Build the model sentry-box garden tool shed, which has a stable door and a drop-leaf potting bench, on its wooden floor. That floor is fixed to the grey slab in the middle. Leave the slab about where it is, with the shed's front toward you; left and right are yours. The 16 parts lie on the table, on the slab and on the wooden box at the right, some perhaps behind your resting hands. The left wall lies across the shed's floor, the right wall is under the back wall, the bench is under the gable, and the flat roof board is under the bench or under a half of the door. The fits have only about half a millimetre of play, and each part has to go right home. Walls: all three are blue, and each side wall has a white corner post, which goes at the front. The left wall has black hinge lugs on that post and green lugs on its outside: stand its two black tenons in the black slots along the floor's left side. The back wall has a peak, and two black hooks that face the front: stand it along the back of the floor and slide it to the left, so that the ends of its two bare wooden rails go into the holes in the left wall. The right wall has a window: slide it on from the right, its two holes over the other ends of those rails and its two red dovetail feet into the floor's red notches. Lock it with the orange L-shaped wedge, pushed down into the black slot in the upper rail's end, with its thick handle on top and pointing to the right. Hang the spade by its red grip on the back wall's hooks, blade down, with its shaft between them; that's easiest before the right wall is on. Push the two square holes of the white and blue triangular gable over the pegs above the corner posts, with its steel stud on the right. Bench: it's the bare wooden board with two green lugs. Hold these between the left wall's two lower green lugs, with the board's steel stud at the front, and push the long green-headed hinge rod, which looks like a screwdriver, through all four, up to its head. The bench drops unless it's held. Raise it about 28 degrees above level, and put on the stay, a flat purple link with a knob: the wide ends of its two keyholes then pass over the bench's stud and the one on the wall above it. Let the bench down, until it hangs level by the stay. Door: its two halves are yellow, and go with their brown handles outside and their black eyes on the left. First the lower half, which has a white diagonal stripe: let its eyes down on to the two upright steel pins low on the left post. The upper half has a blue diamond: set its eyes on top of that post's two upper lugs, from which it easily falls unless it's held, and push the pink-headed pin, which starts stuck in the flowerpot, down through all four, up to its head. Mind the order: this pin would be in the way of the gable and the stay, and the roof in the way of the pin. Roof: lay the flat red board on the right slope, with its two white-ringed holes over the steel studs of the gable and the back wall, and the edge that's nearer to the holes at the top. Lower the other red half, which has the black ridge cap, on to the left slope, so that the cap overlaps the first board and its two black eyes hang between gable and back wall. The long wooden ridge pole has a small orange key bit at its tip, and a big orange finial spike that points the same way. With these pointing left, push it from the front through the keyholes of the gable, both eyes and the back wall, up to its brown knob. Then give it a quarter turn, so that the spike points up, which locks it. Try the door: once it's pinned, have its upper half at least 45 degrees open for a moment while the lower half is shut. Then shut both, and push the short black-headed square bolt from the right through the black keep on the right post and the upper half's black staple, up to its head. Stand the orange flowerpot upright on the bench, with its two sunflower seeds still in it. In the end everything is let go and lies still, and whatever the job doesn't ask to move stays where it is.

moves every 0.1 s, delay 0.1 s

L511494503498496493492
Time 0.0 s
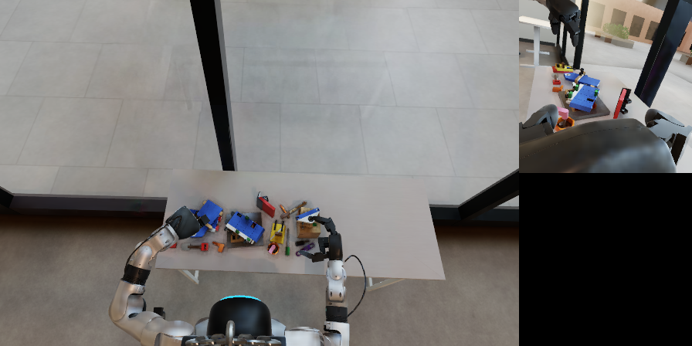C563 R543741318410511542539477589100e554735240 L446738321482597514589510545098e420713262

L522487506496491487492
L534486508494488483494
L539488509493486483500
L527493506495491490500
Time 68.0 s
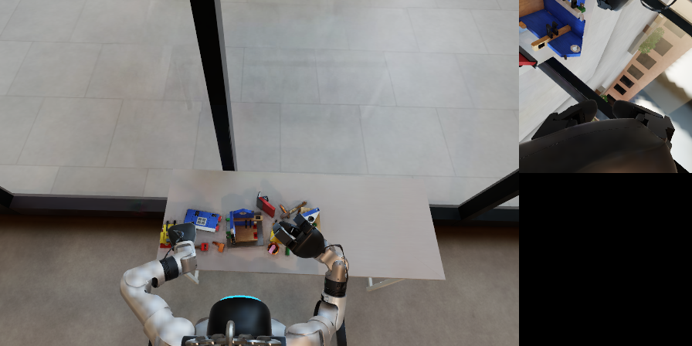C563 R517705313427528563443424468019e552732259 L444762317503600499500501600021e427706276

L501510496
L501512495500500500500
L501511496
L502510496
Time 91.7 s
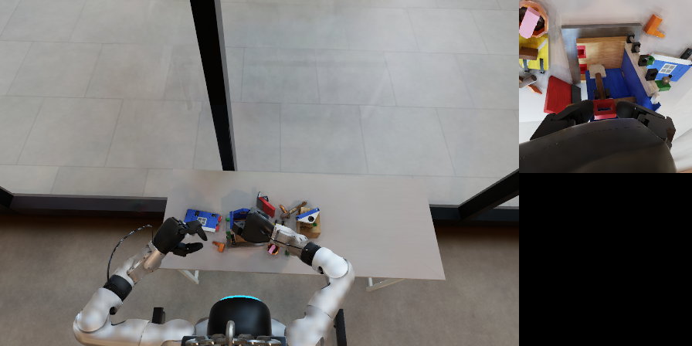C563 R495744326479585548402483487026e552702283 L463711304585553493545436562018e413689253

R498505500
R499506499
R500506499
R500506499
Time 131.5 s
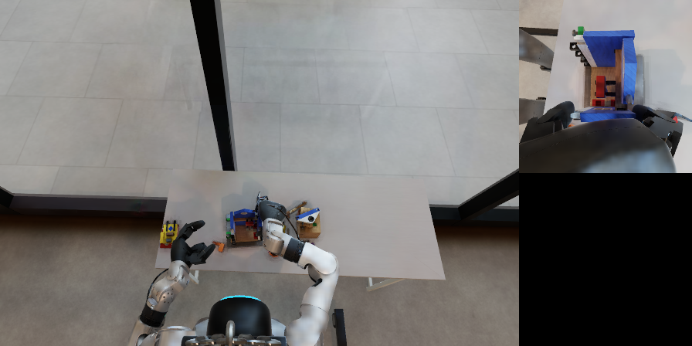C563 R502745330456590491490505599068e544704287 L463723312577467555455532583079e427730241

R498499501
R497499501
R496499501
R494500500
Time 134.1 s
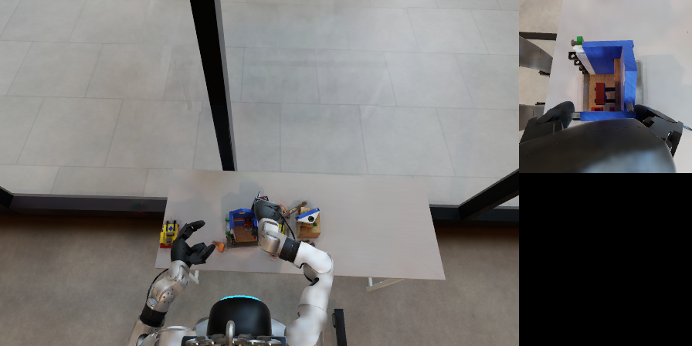C563 R499745330454588492491505599068e541705288 L463723312577467555455532583079e427730241

R507499501500501504490
R506499501
R505499501
R505499501
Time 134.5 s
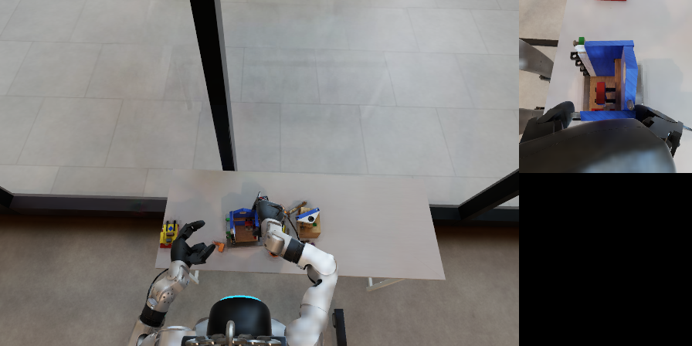C563 R499745330450586491490504599068e544706287 L463723312577467555455532583079e427730241

R505499502
R505499503
R504500502
R503501501
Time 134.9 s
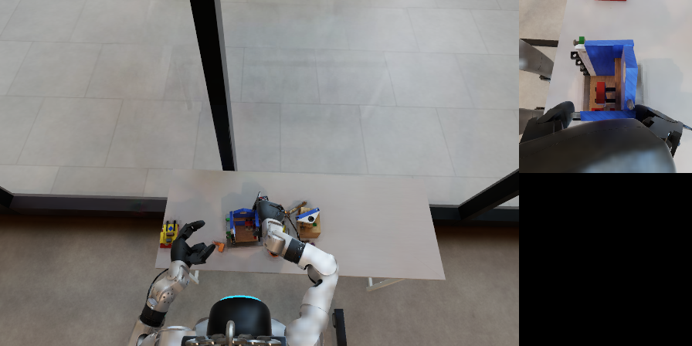C563 R500745330450586491490505599068e544706286 L463723312577467555455532583079e427730241

R502501500
R502501499
R501501498
R501500498
R501499499
R500498500
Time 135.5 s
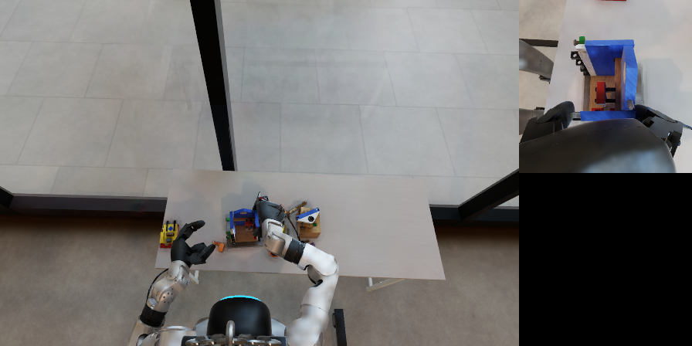C563 R500745329450586492491504599068e544706286 L463723312577467555455532583079e427730241

R499499501
R499499502
R499499503
R499500503
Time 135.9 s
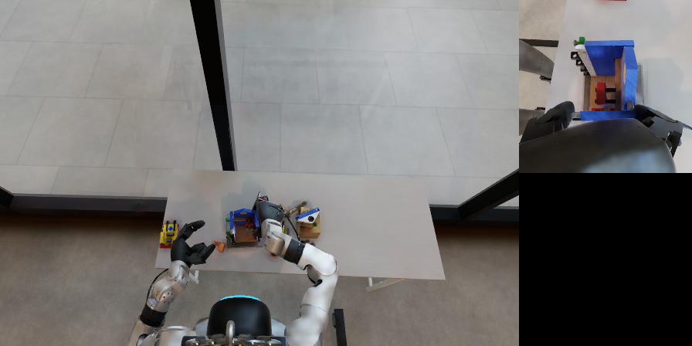C563 R500745329450586491491505599068e544706286 L463723312577467555455532583079e427730241

R499501502
R499501501
R499501500
R499501499
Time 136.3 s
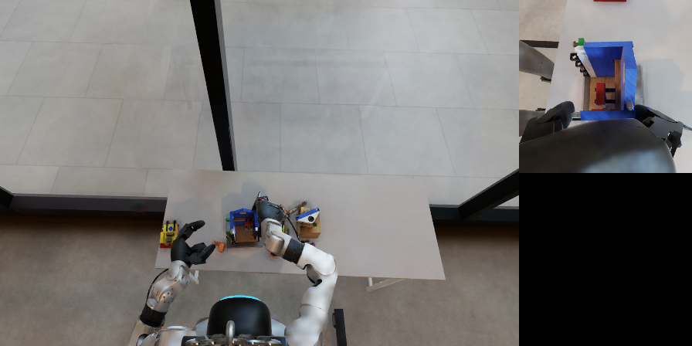C563 R499745329449586491491505599068e543706287 L463723312577467555455532583079e427730241

R499501500
R499500500
R497500500
R495501500
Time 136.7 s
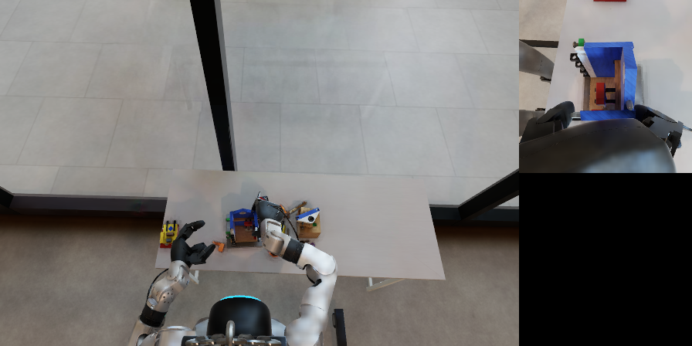C563 R499745329450586491491505599068e543706287 L463723312577467555455532583079e427730241

R496500500
R496500500
R496500500
R497501500
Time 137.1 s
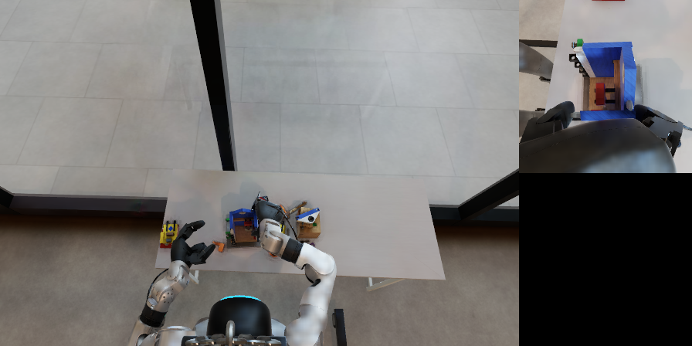C563 R499745329450586492492505600068e542706287 L463723312577467555455532583079e427730241

R497500500
R496500500
R496500500
R497500500
R496501500
R496500500
R499500500500500502490
R501500499500500504490
R502500499500500505490
R503500499500500505490
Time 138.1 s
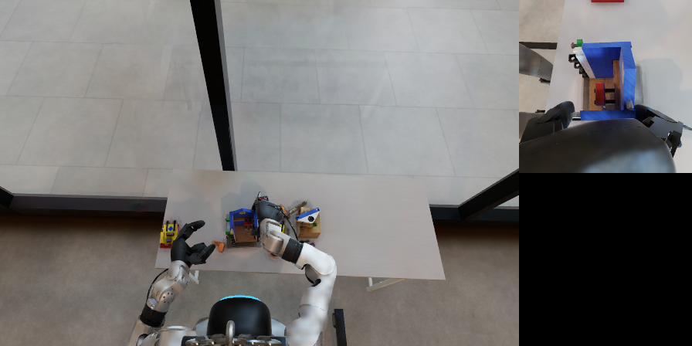C563 R499745329449585492493505600068e543707287 L463723312577467555455532583079e427730241

R503500499500500503490
hold
hold
hold
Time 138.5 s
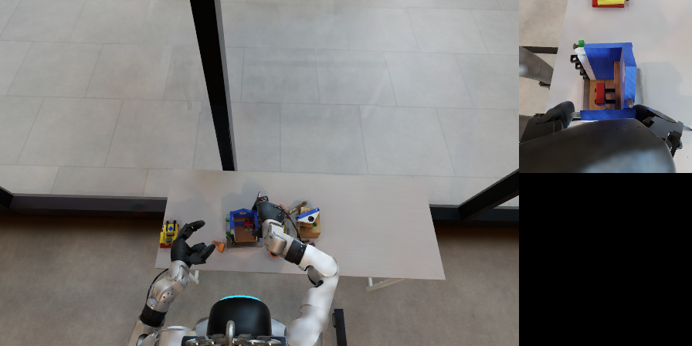C563 R499745329446584492492504600068e544707286 L463723312577467555455532583079e427730241

R501500500
R500500500
R499500500
R498500500
R496500500
R494500500
R494500500
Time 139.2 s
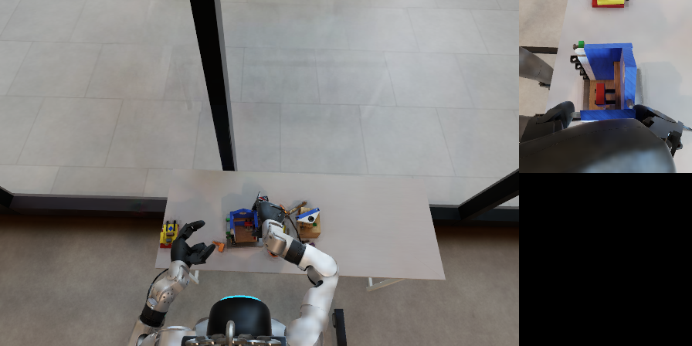C563 R499745329446584492493504600068e544707286 L463723312577467555455532583079e427730241

R494501500
R495500500
R496500500
R496501499
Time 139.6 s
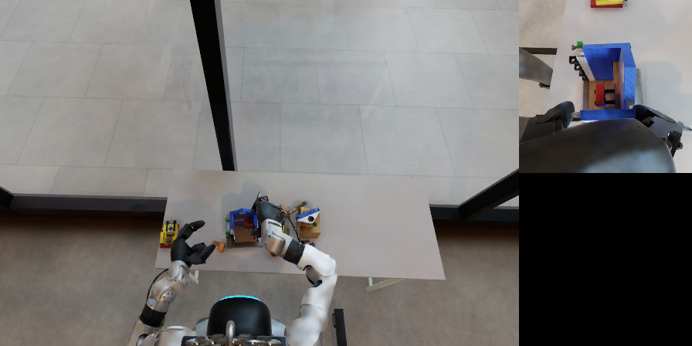C563 R499745329446584493494505600068e543707286 L463723312577467555455532583079e427730241

R496501499
R496500499
R496500499
R496501499
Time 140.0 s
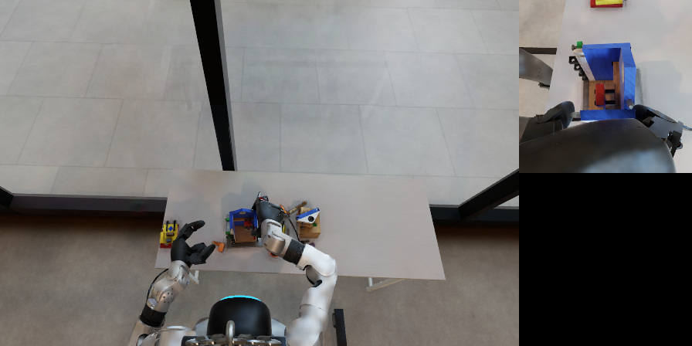C563 R499745329446584493494505600068e544708286 L463723312577467555455532583079e427730241

R496501499
R498500499500500502490
R500500500500500503490
R501500499500500504490
R502500499500499505490
R502500499500500503490
hold
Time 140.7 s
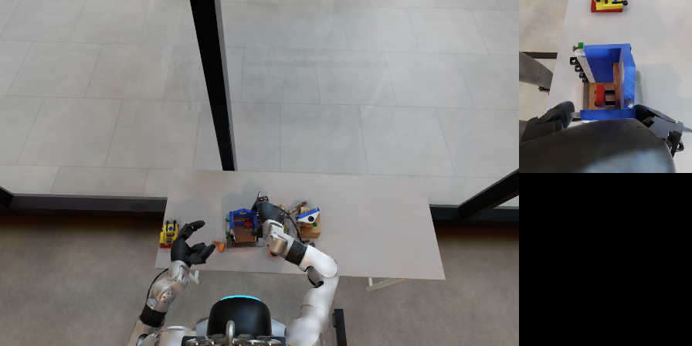C563 R499745329442581493494504600068e545708285 L463723312577467555455532583079e427730241

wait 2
R500500501
hold
R500501501
R500501501
R500501500
R500501499
R499501498
R499500498
R498499499
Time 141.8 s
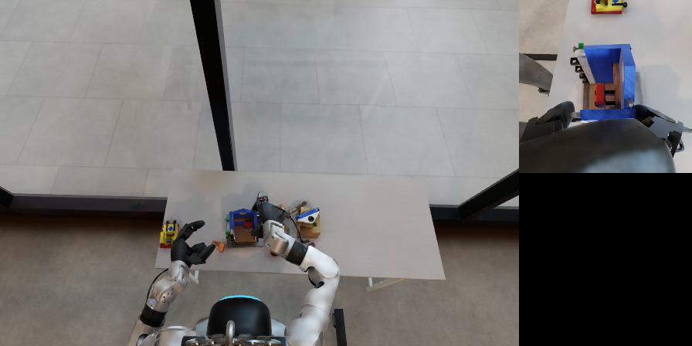C563 R499745329442581493494504600068e545709285 L463723312577467555455532583079e427730241

R498499499
R498499500
R497499502
R497500502
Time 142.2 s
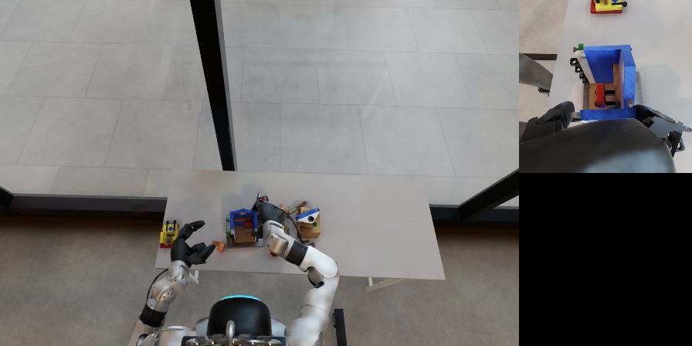C563 R499745329442581493495504600068e545709285 L463723312577467555455532583079e427730241

R497500503
R497501501
R497502500
R498501499
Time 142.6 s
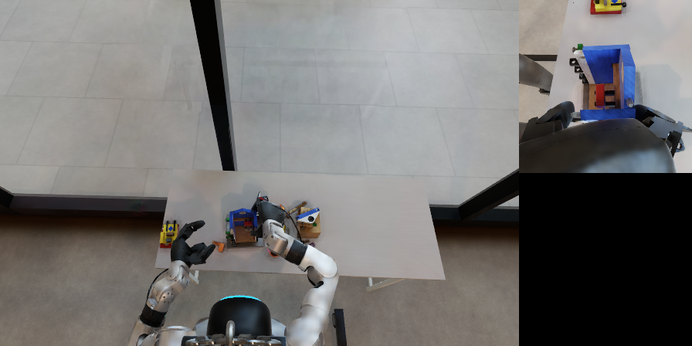C563 R499745329442581493495505600068e545708285 L463723312577467555455532583079e427730241

R497501499
R497501499
R497501499
R496501499
R496501499
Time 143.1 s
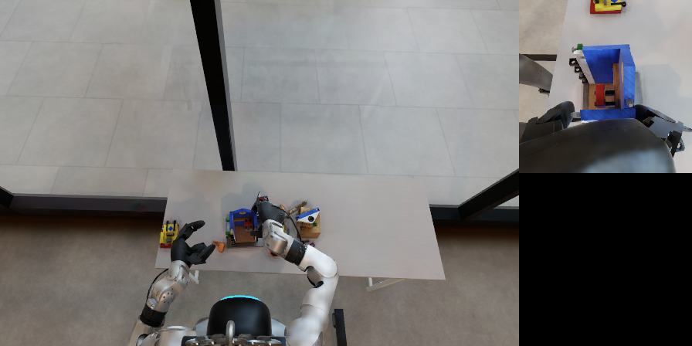C563 R498745329442581493495505600068e544708285 L463723312577467555455532583079e427730241

R496501499
R496501499
R496501499
R496501499
R496500499
R496501499
R496501500
R496500500
R498500499500499502490
R501501499
hold
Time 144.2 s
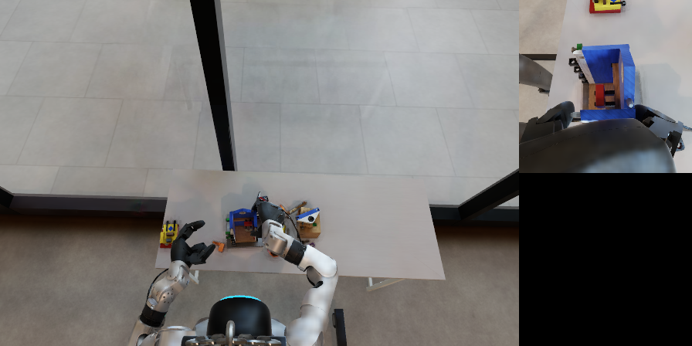C563 R498745329442581493495505600068e544709285 L463723312577467555455532583079e427730241

hold
hold
hold
R498501499
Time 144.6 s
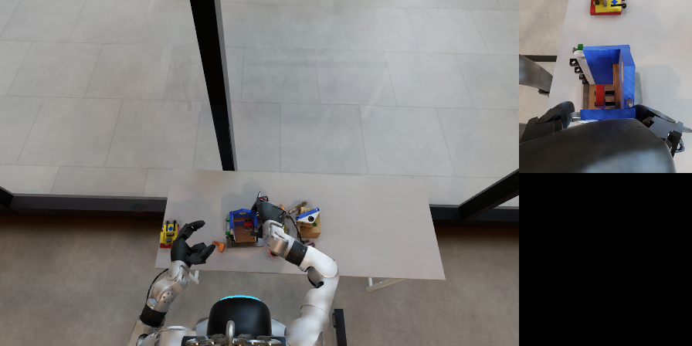C563 R498745329441580493495504600068e545709285 L463723312577467555455532583079e427730241

R498501499
R497500499
R496501499
R496501499
R496501499
R496501499
R497500500
R497500499
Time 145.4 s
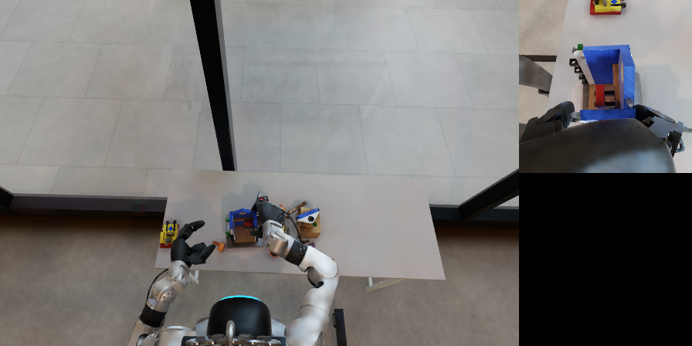C563 R498745329441581494495504600068e545709285 L463723312577467555455532583079e427730241

R497501499
R497501500
R496500500
R497500499
R496501499
R498500499500499501518
R499500499500499501518
R498500499500499501516
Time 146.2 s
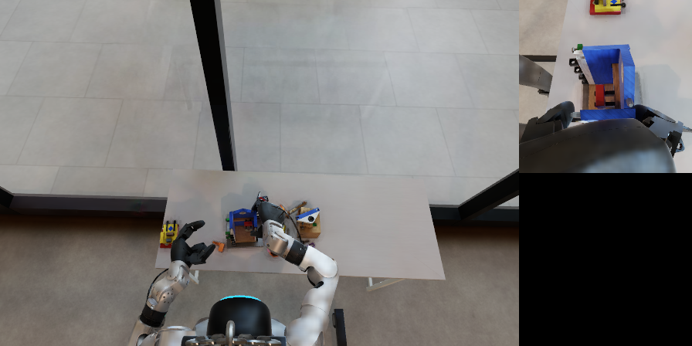C563 R498745329440580493494505600069e545709285 L463723312577467555455532583079e427730241

R501501501501501499510
R503500502501502499507
R504500503501502498506
R507495504501502498505
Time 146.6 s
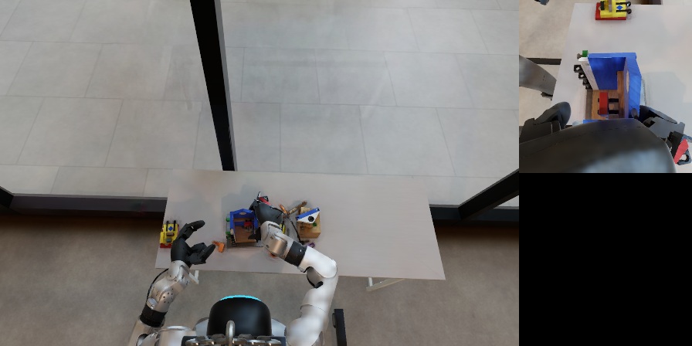C563 R496745328439579491492506600075e544709285 L463723312577467555455532583079e427730241

R509491505501502498505
R509485505501501499505
R509481505
R511479505
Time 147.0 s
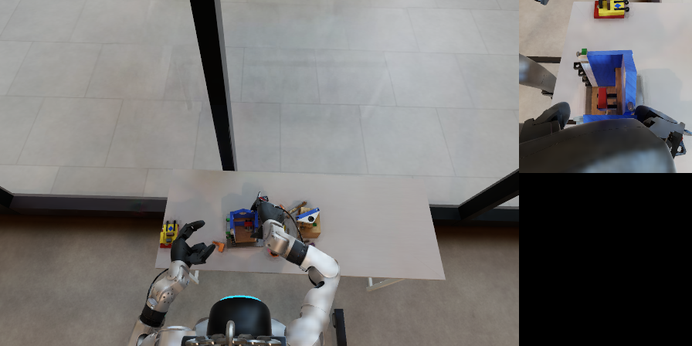C563 R498743329440580491493506600076e546707285 L463723312577467555455532583079e427730241

R511478505
R508485504
R504492503
R502497502
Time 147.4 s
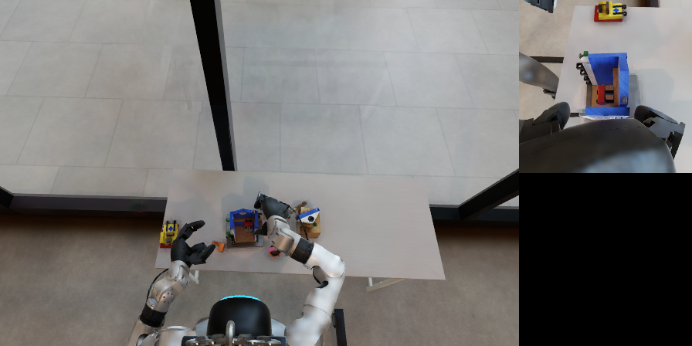C563 R501737329440580491493506600076e548704285 L463723312577467555455532583079e427730241

R502497503
R502497503
R502497503
R502497503
R502498502
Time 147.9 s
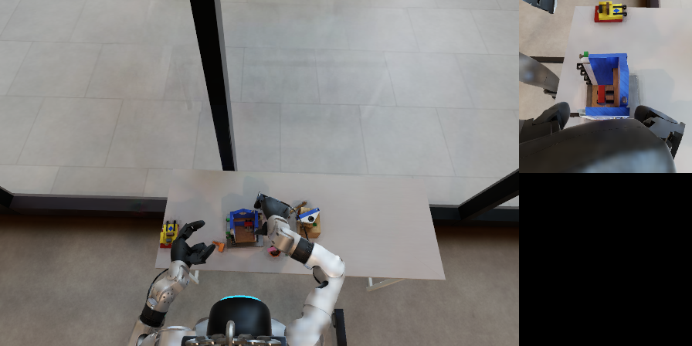C563 R501737330440580491493506600077e548703285 L463723312577467555455532583079e427730241

R502499502
R502499501
hold
hold
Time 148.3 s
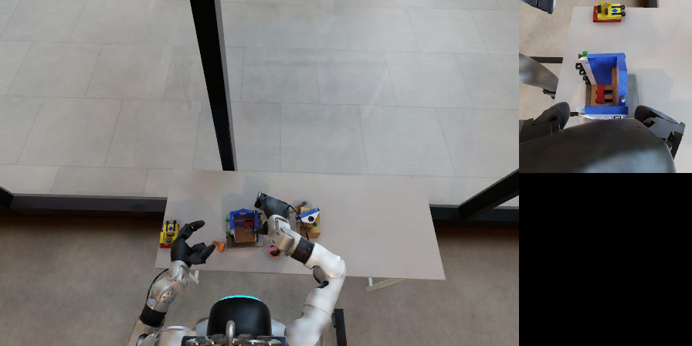C563 R501736330440580492494505600077e548703285 L463723312577467555455532583079e427730241

hold
hold
R502500500501501507500 L500506501500503507460
R505501500501503514500 L500513502501507514460
R507499501502504520500 L499519503501509520460
